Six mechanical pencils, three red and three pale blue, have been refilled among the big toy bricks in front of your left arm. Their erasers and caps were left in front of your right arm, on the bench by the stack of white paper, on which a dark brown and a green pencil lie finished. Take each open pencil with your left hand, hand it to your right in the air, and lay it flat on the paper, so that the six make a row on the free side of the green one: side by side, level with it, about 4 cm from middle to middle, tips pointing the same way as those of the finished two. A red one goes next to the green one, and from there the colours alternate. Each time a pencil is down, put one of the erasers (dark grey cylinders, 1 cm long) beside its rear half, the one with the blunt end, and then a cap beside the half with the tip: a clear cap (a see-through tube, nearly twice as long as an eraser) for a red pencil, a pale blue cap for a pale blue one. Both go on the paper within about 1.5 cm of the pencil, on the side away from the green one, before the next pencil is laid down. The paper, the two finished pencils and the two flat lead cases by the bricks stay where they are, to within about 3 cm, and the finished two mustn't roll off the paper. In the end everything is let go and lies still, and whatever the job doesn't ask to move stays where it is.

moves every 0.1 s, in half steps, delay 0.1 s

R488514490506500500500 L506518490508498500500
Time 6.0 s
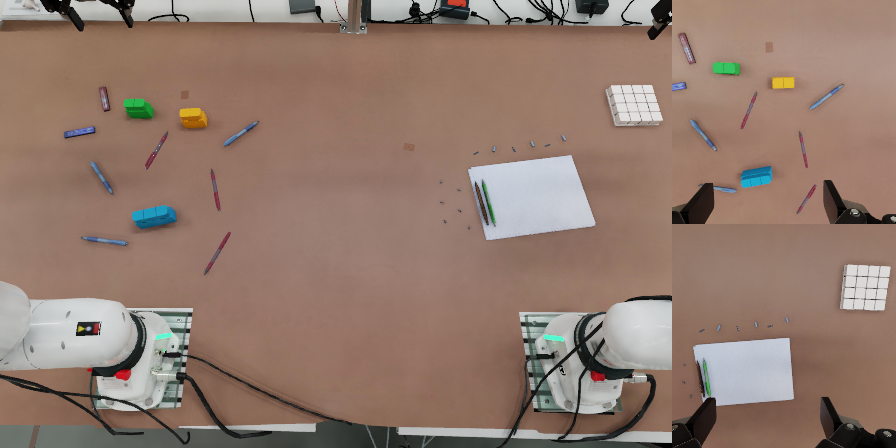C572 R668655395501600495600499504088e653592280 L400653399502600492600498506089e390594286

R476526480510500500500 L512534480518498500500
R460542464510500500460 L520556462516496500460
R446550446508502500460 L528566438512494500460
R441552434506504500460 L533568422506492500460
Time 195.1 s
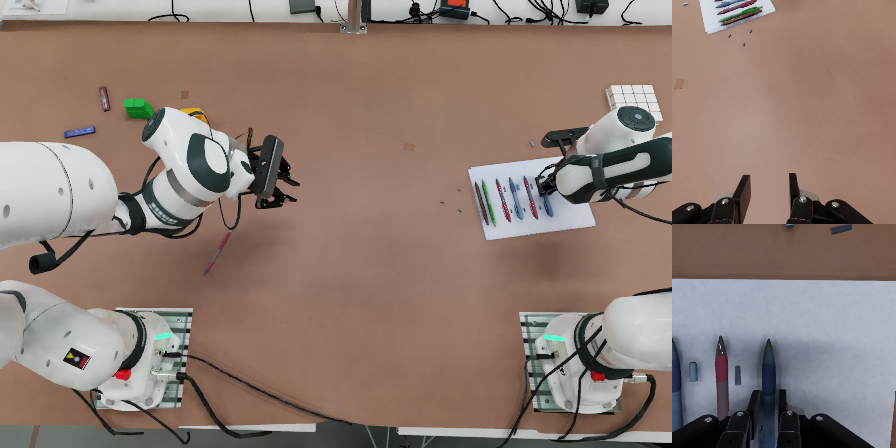C572 R652757359500600500599500512020e653597293 L483721344559581499480513403036e399591269

R448450496500512502518 L448496482522534524500
R422466491500516502517 L434494477526540528500
R404480487500520502500 L424492475528542528500
R396494485500520502500 L420492473526544528500
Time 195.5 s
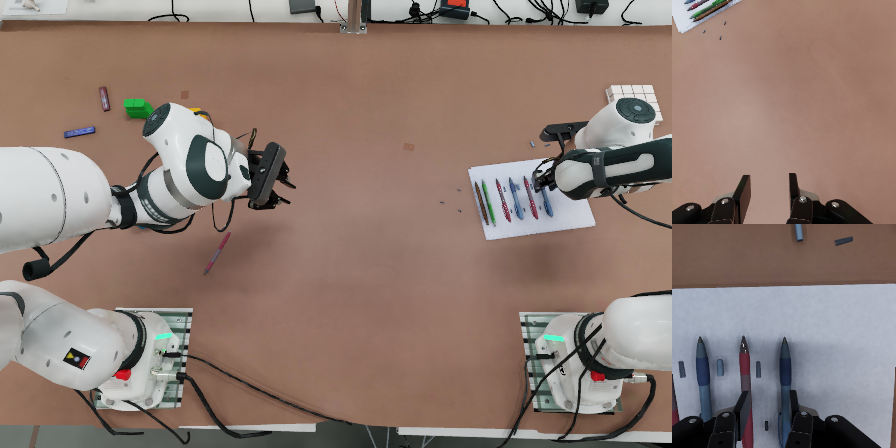C572 R646751359501600500600499508038e651594287 L479721342551586498463520409036e398591267

R396500485500520502500 L420492473526544528500
R400502487500520502500 L420492473524546530500
R404500489500520502500 L420492475522548530500
R404500491500520502500 L422492475522548530500
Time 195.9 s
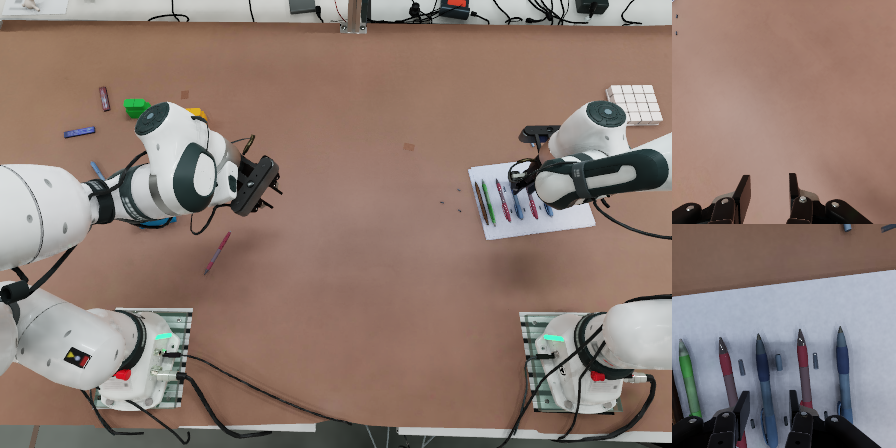C572 R631750356501600500600499498038e647594286 L470721339540592498441524423036e395590260

R404500493500520502500 L424492475520548530500
R402502495500520502500 L424494475520548530500
R400502499498518502500 L424494477518550530500
R400502501498518502500 L424494479518550530500
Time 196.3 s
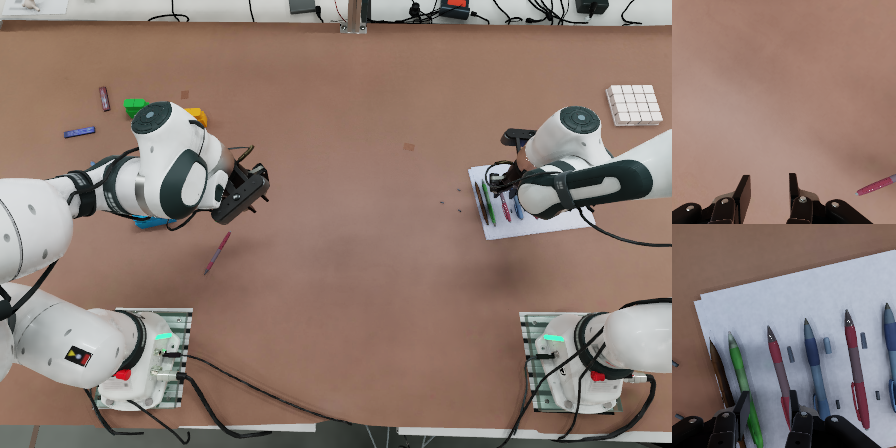C572 R618750354500600501599500488038e644594285 L461720336527596497422520441036e392590253

R398506503498518502500 L422494479516550532500
R396510505498518502500 L422496481516550532500
R394514503498518500500 L424498481514550532500
R394518503496518500500 L424504483512552530500
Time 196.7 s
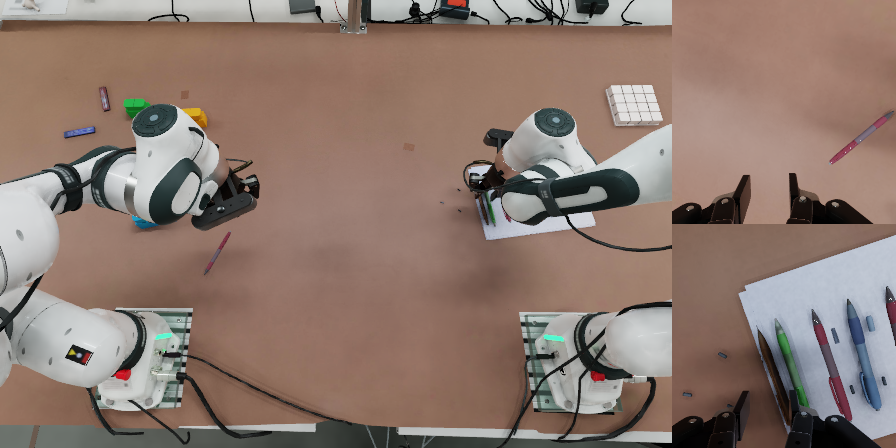C572 R604748352500600502598500479038e640594284 L452720333514599496408512464036e390591248

R392522503496518502500 L424508483512552528500
R392526505496518502500 L426518485510554520500
R394530505496518502500 L426524487510556514500
R416544507496516502500 L430534489508558508500
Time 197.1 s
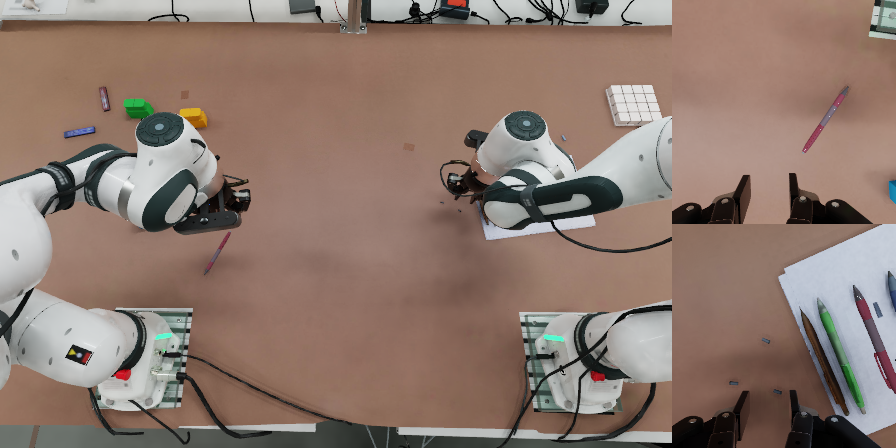C572 R590748350500600502595500470038e637595286 L444722329504600496401503490036e389591245

R438556508494512502500 L438540494510558506500
R462560512494508500500 L452548496510558504500
R476560516496504500500 L462554496510558504500e454494552
R482554520 L474562498508556502500e447492584
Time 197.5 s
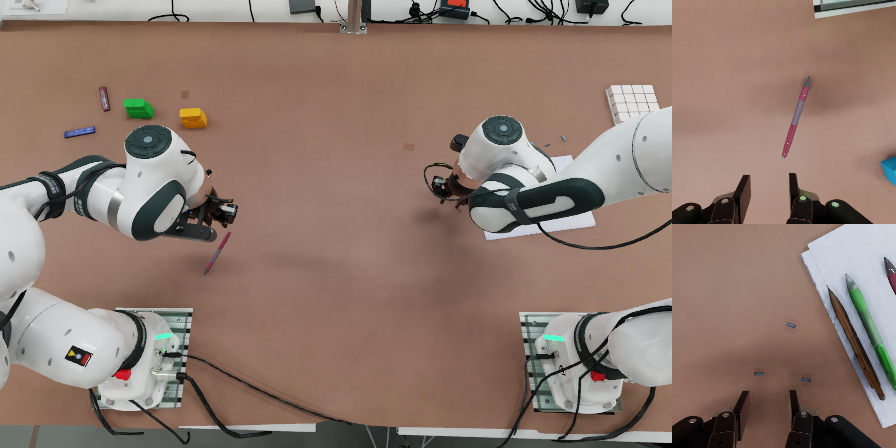C572 R583751349501600500593499465038e634597291 L436728328501600497401502517036e386591246

R482546518 L488570498506556500500
R482538516 L498588498502540500500
R480532516 L502592500502526502500
R480528516 L502580506504518506500
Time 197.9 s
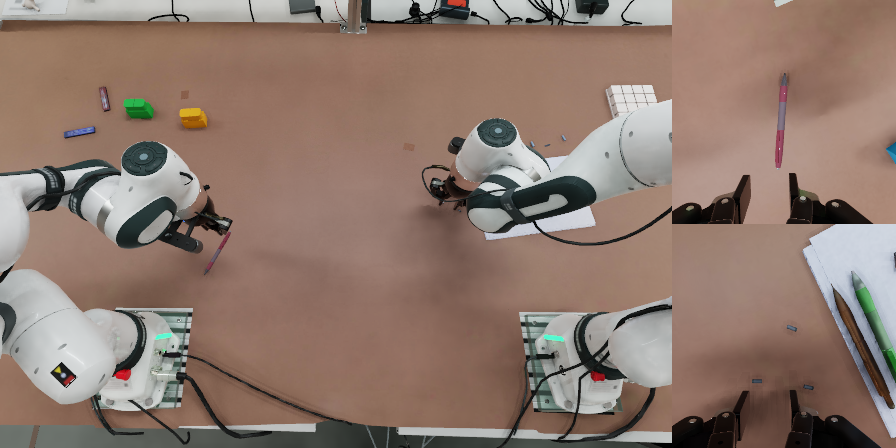C572 R583755349501600500593499464038e632599294 L433736326503600498407503537036e379591256

R482526516 L500572512504514506500
R482526516 L500562512504512506500e557502580
R482526516 L500552514504510504500
R482526514 L502538514504508504500
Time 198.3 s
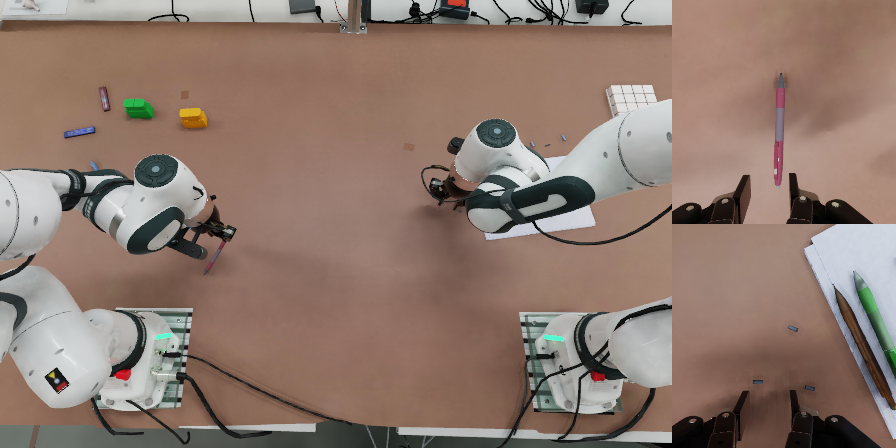C572 R583755349501600500593499464038e632600295 L433746325502600498408503540036e385590267

R482528514 L504532516506506504500
R486526512 L506528518506506504500
R490522508 L504528516506506502500
R494514504 L504524516504506502500
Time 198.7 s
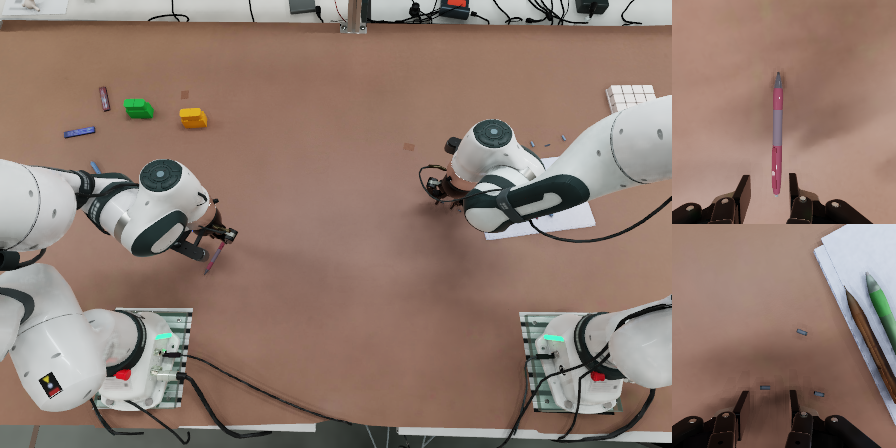C572 R581758351501600500593500464038e631601297 L432749325501600498409502541036e389591272

R498506502 L506524514504506502500
L506524514504506502500
R502494498 L506520514506508502500
R504494496 L506516516506506504500
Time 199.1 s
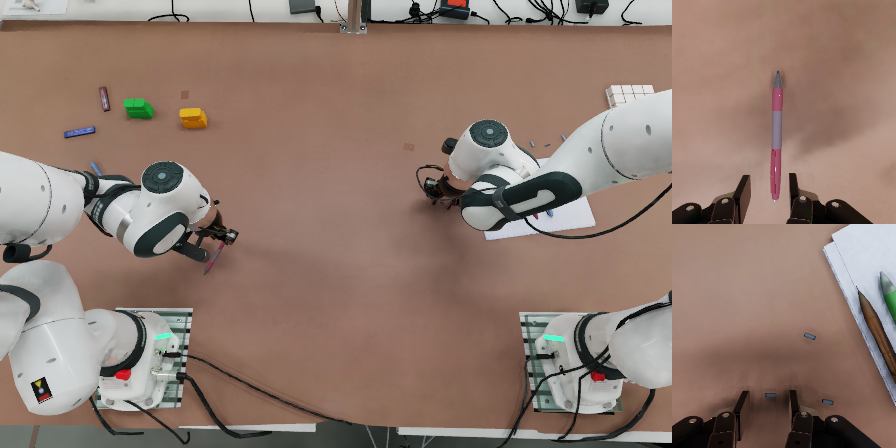C572 R580760351500600499593500464038e630603300 L432752325502600497409502540036e391591275

R504496496 L504510516506506504500
R504496496 L504508516506506504500
R504496496 L504506518506506502500
R504498496 L504506516504506502500
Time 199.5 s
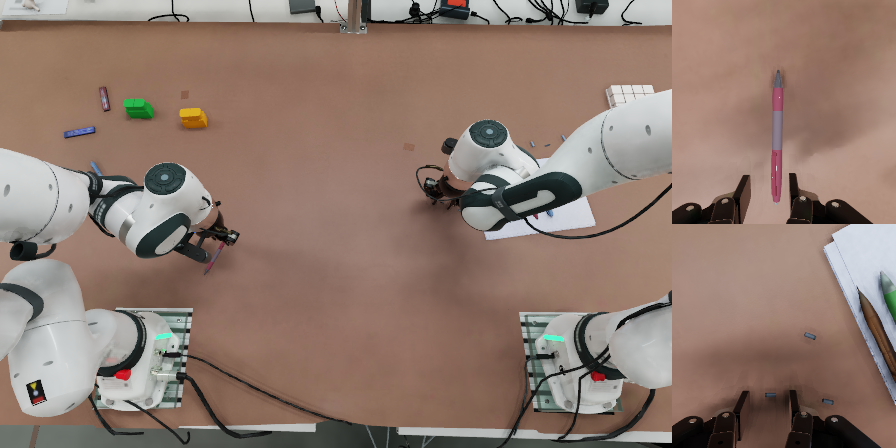C572 R580760351500600499593500464038e630603300 L433753325501600498409502541036e392591276

R504498496 L502506514504504502500
R504498496 L500506510504504502500
R504498496 L498504506
R504498496
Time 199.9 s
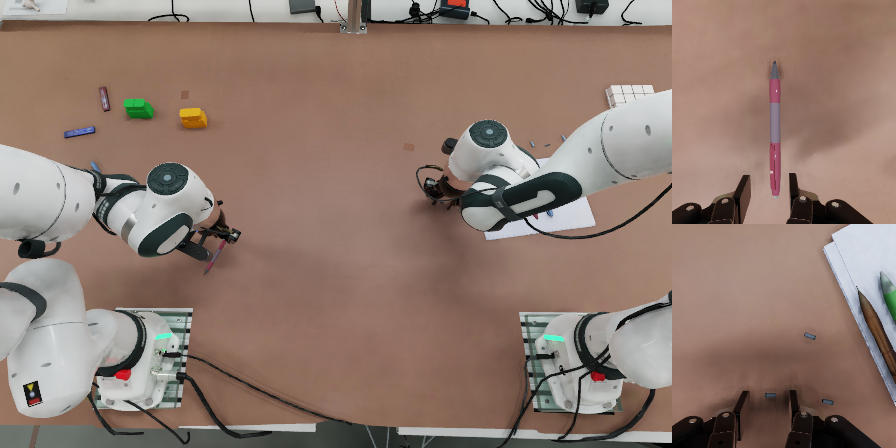C572 R580760351500600500593500464038e630603300 L433753327500600500410501543036e394592277

R504496496
R504496496
R504496496 L502496498
R502496498 L502496498
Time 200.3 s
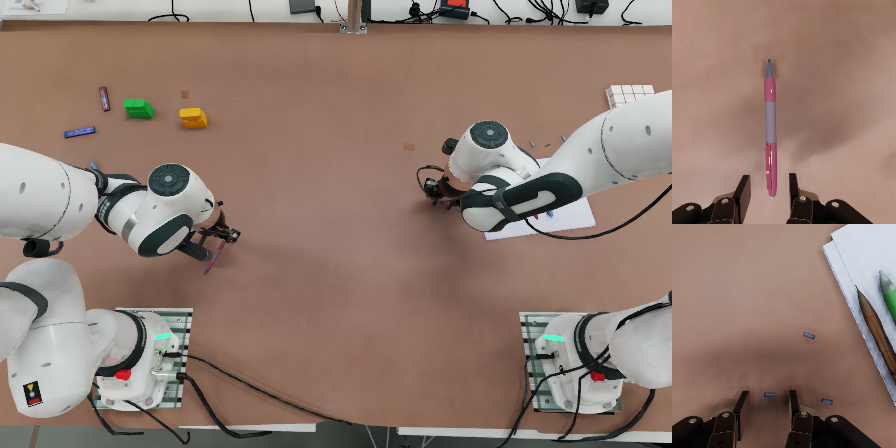C572 R581760351500600500593500464038e630603299 L433754328500600500410500544036e395592277

L504496498
L504496498
L502496498
L502496498
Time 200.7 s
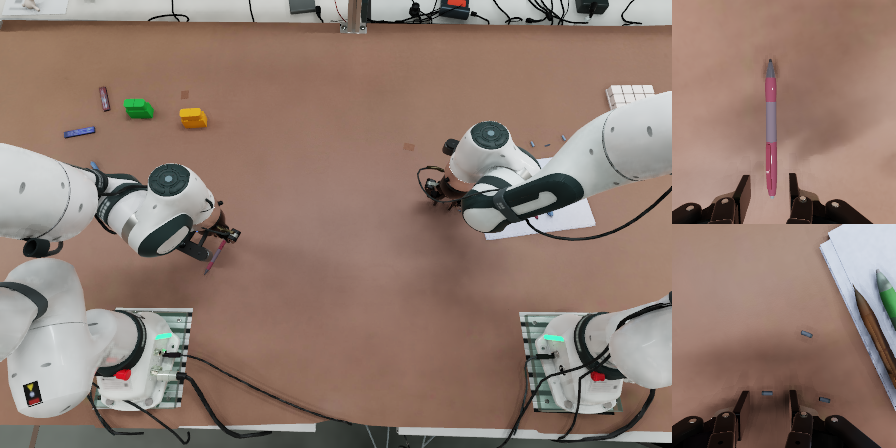C572 R581760351500600500593500464038e630603299 L433754328500600500410500543036e395592277

L502496498
L502496498
L502496498
R500502500500502500462 L502496498
R500502500500502500462 L502496498
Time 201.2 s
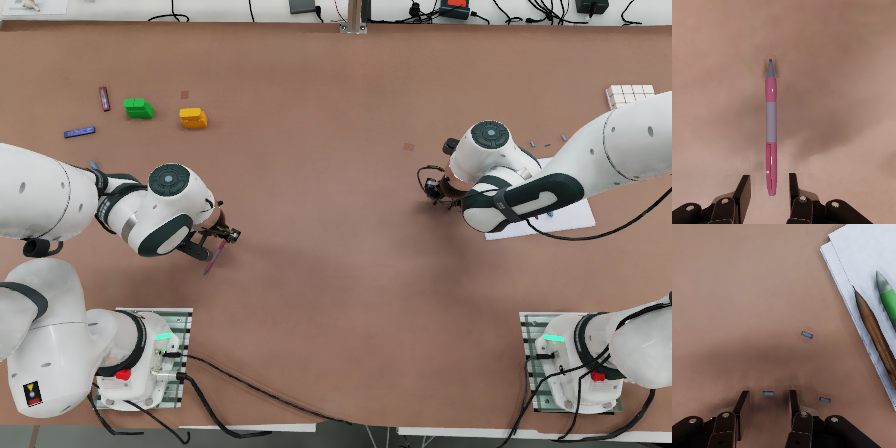C572 R581759351500600500593500464037e630602299 L433754328500600500410500543036e395592277

R500502500500500500463 L502496498
R500502500500500500481 L502498496
R502502500500500500491
R502502500500500500491 L498500496
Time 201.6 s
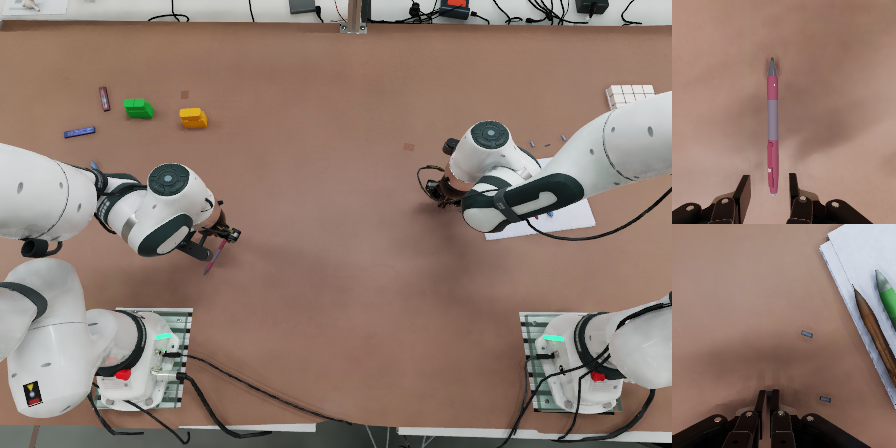C572 R581759351500600500593500463008e630602299 L433753328500600501410500543036e395592277

R502502500500500500491 L498500496
L498502496
L498502496
L498502496
L498502496
L498500496
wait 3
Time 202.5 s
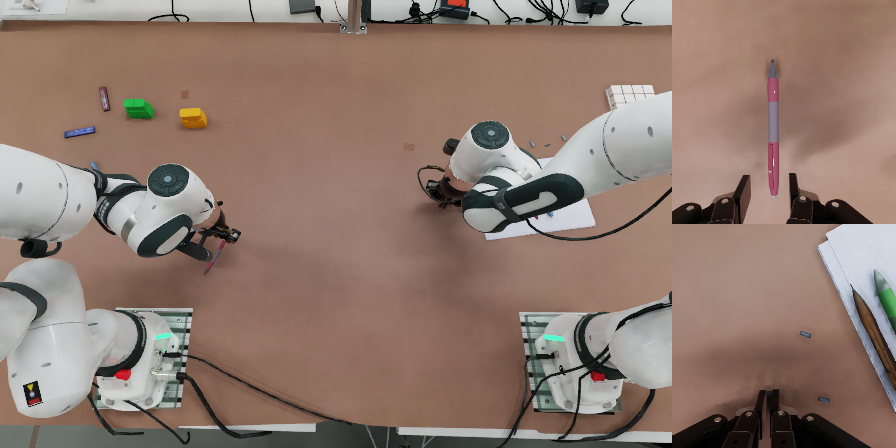C572 R581760351500600500593500463008e630602298 L433754327500600500410500543036e395592277

hold
R498478500500496500491 L498508498
R498458500500494500491 L496518496
R514446500500478500491 L496520494502500504500
R516452496498478500491 L500518496
R516464494498484500491 L502514504
R512480490496492502491 L500512510
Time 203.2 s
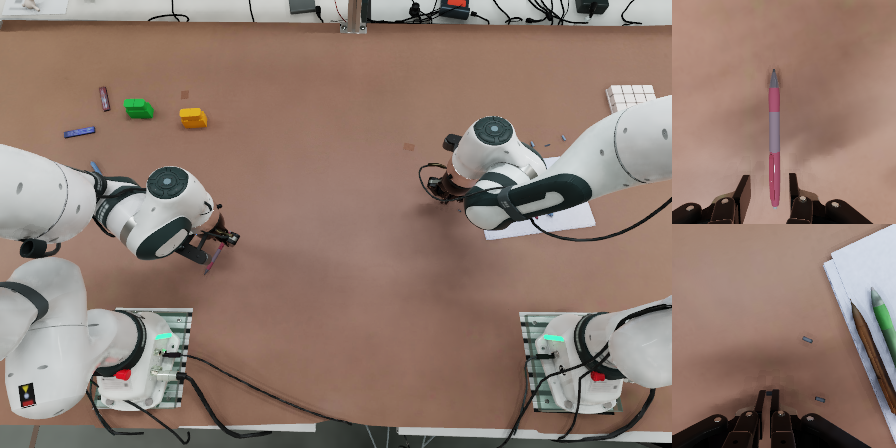C572 R582755352501600502595500470008e632600296 L432754325500600499410501543036e394592278

R506490488494496502491 L500512512
R502494488494498502491 L500512512
R500494492494498502491 L500512512
R500494494 L498512512
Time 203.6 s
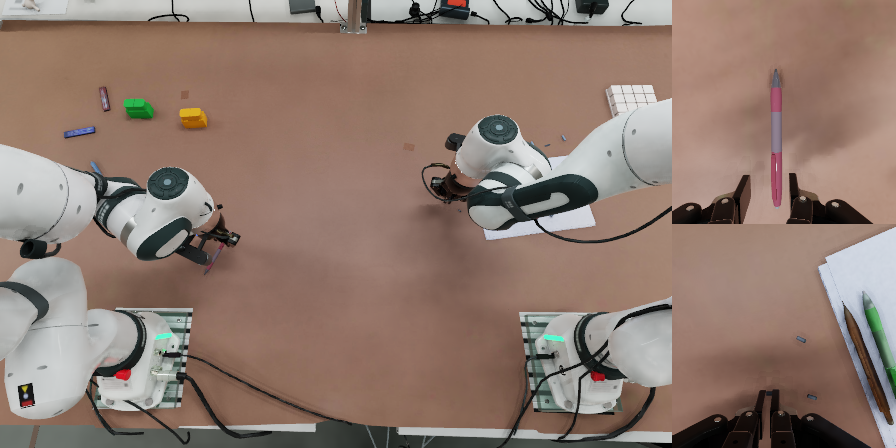C572 R583753352501600501596500472008e633599294 L433754325501600499410501543036e395592278

R500494498 L494512510
R500494500 L494510510
L496506508
L500500508
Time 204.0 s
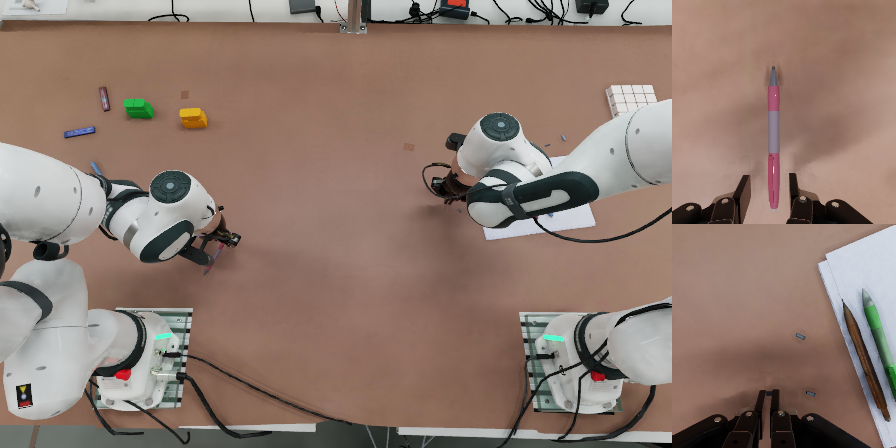C572 R583753351500600500596500473008e633599294 L432756326499600501410499543036e398592278

L504496506
L504494504
L504496500
L502498498
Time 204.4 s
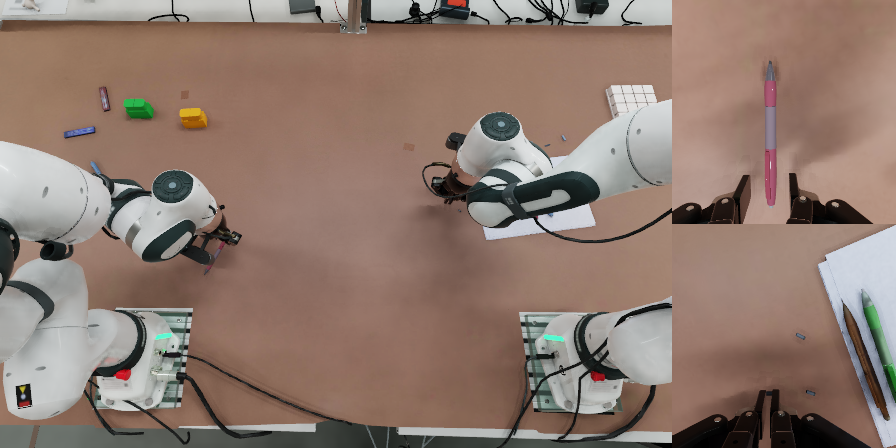C572 R583752351500600500596500473008e634599293 L432756327498600502410498543036e400593278

L500498496
L500498496
L500498496
L500498496
L500498496
L502498496
L502496498
L502496498
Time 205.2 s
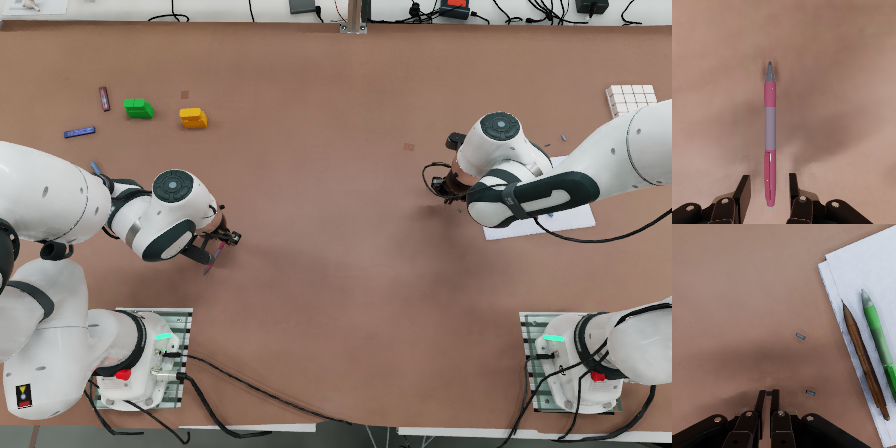C572 R583752351500600500596500473008e634599293 L432756327498600501409498542036e400593278

L502496498
L504496498
L502496498
L502496498
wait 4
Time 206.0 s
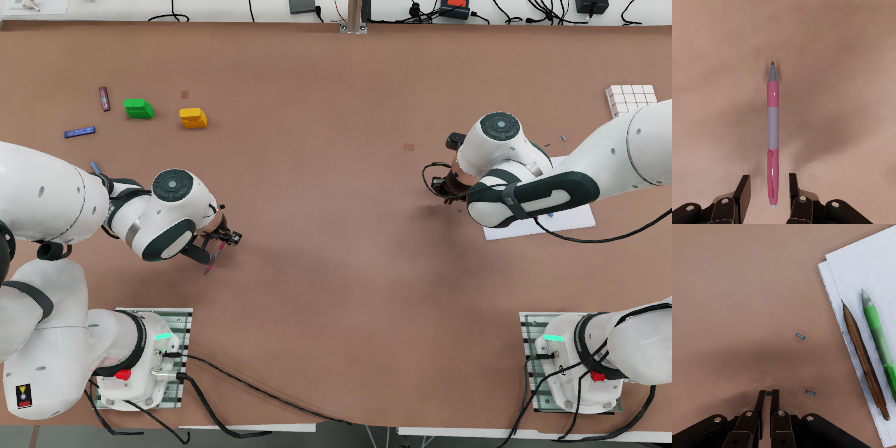C572 R583752351500600500596500473008e634599293 L433756327499600501410498543036e399592278

hold
hold
hold
hold
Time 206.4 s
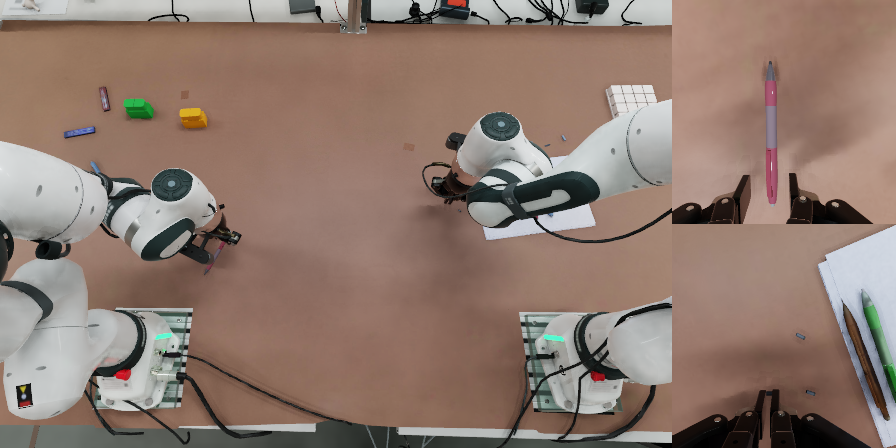C572 R583752351500600500596500473008e634599293 L433756327499600501410498543036e399592278

hold
hold
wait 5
R516496500500490500491 L500506502498484498500
R534490498500482500491 L500510502498470496500
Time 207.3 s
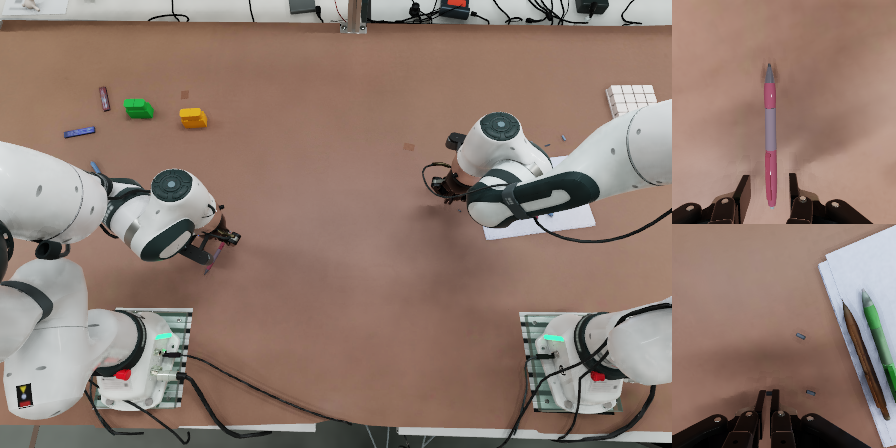C572 R583752351500600500596500473008e634599293 L432756326498600501410498543036e399592278

R556490498500466500491 L500514502498464496500
R574488499502456500491 L502518500500468498500
R584486499502450502491 L498520504500480500500
R586484497504446502491 L492520508502488502500
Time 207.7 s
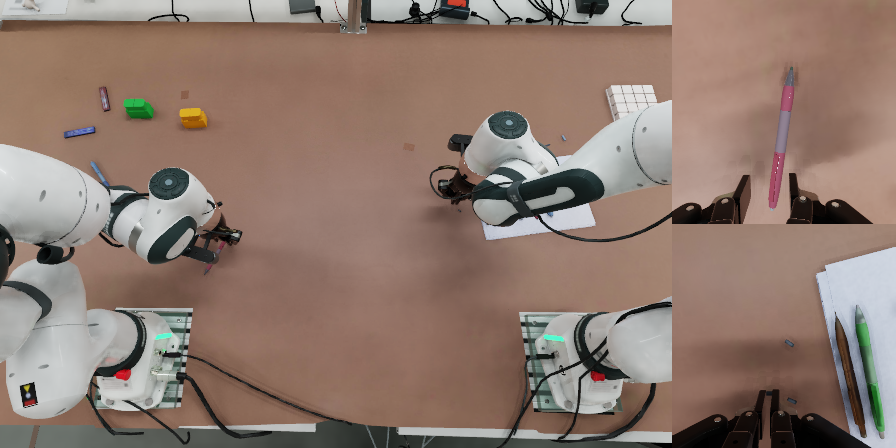C572 R589753351501600498599499490008e635598293 L433756326501600499404501529036e399592278

R584482495504444502491 L490522508502494502500
R580482493504444502491 L490524506502494502500
R576484493504444502491 L492526502
R576484493504444502491 L494526498
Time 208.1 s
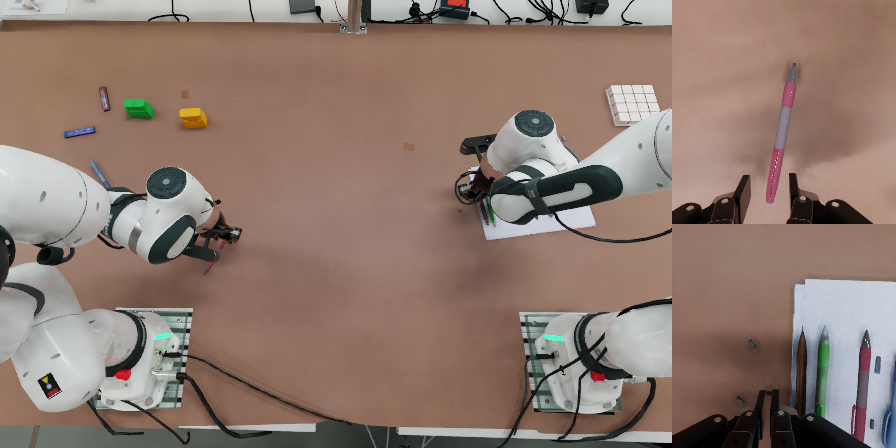C572 R601753351501600498598500518008e639596291 L433756327502600500403502526036e399592277

R576484493506444502491 L496528496
R576486493506444502491 L498528494
R576486493506444502491 L500528494
R578486493504444502491 L498528492
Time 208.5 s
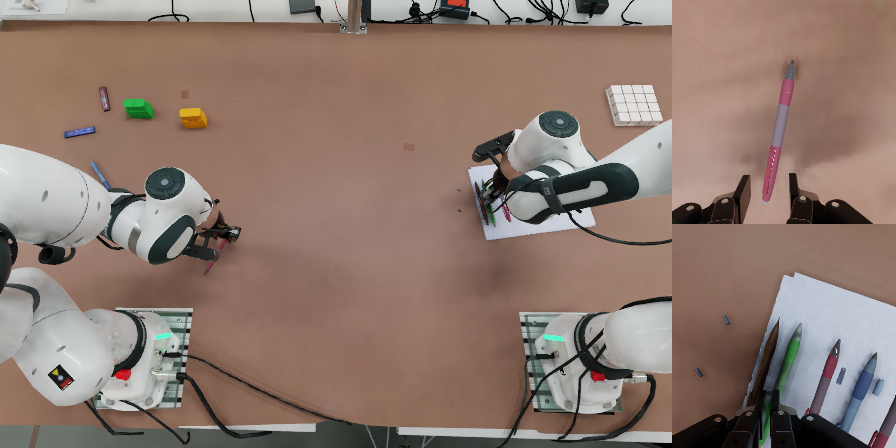C572 R612753351500600498589501545008e643595289 L432756327502600501403502525036e400593278

R578484495504444500491 L498524494
R578484497506444500491 L498516498
R578484497506444500491 L500508504
R580486495506444500491 L504500508
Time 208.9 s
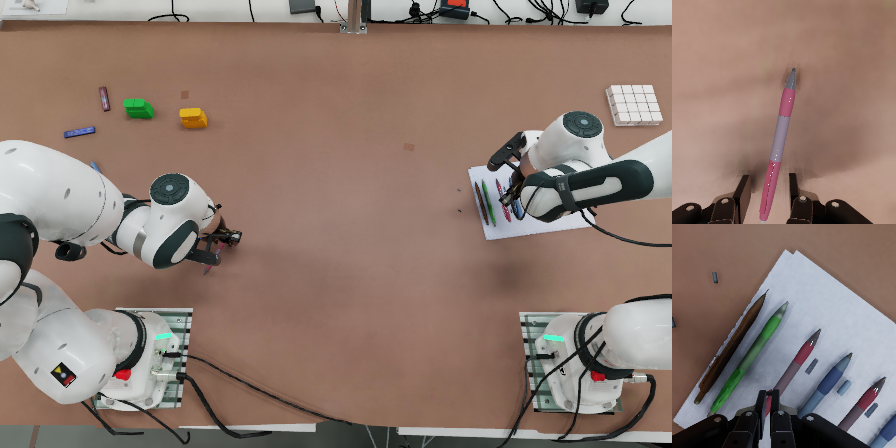C572 R623753351500600497572502569008e645594287 L432760326500600500403500524036e404594281

R582486495506444500491 L504496508
R584486497506444500491 L504494504
R582486497506444500491 L502496498
R582486497506444500491 L500498496e484498504
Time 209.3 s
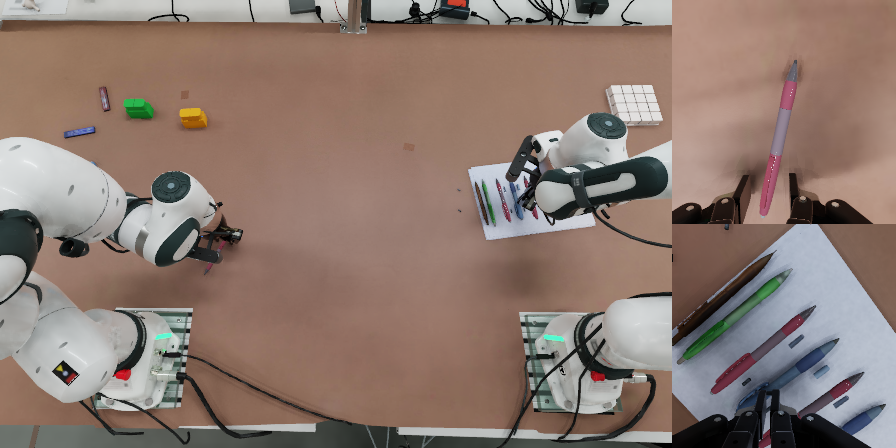C572 R634753350499600498550502587008e648593285 L432760327501600500403501523036e404594282

R582486497506444500491 L498498496e482498504
R582488497506444500491 L496498498
R582488497506444498491 L492498500
R580488495506446498491 L496498496
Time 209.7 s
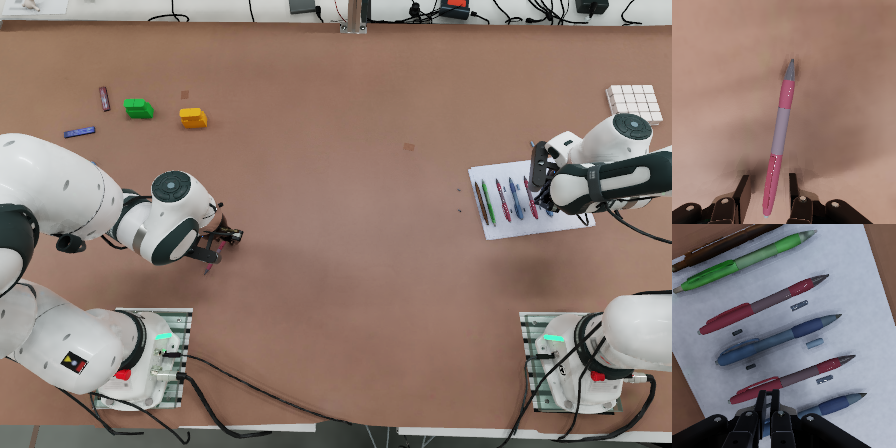C572 R645753350499600498523502597008e650593284 L432760327501600500404501527036e403594283

R558488494504462498491 L504498492
R554490494504464498491 L504498492
R548490496504466498491 L502498494
R544492496504468498491 L498498496
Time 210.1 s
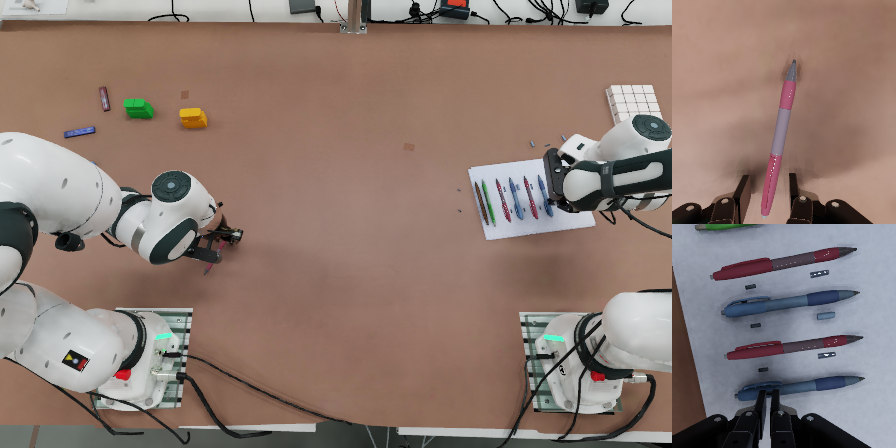C572 R654753350499600498501502600008e652593284 L432760327501600500403501525036e403594283

R534500496504476498491 L496496498
R524508496504484498491 L496496500e486498502
R514510498504490498491 L496496500e484498504
R510516498504492500491 L496496502
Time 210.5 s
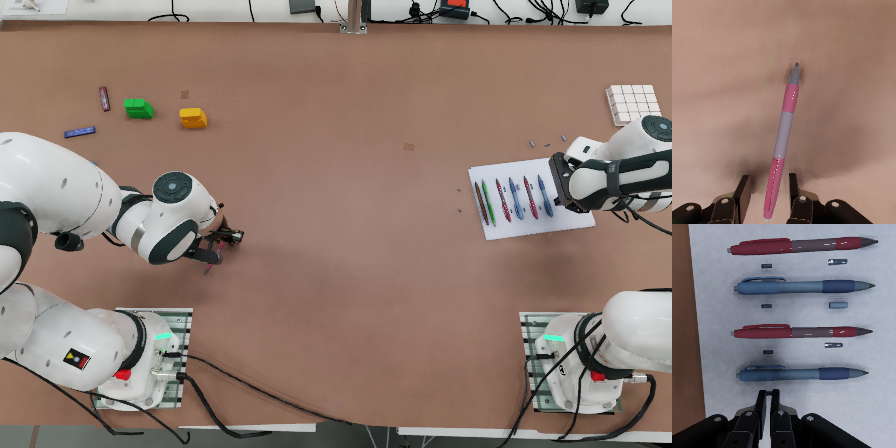C572 R658753350499600498491502600008e653593284 L433760326501600500403501525036e402594284

R508520498504494500491 L494496504
R508522498
R508522500 L504498498
R508518500 L506498498
